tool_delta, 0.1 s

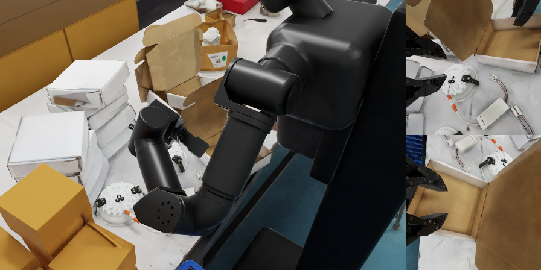R 151 938 931, -41 91 12, 56 15 82, 49. L -97 870 874, -2 83 56, -58 45 -68, 36. Camera 1040, 0 70 72, 100 0 0

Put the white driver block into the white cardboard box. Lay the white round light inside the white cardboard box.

R521478508505502492505 L480511507494501502509
